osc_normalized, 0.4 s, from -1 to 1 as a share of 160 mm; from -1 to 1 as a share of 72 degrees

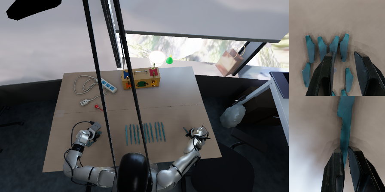R 302 -343 13, 13 10 -99, -58 81 1, 9. L 241 307 21, 27 -19 -94, -53 -85 2, 27. Camera 42 -28 1021, 47 3 -88, 9 -100 1

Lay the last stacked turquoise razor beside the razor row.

[-0.003, -0.004, 0.043, 0.003, -0.001, 0.003, 1.00, -0.001, 0.000, 0.032, 0.000, 0.000, 0.000, 0.32]
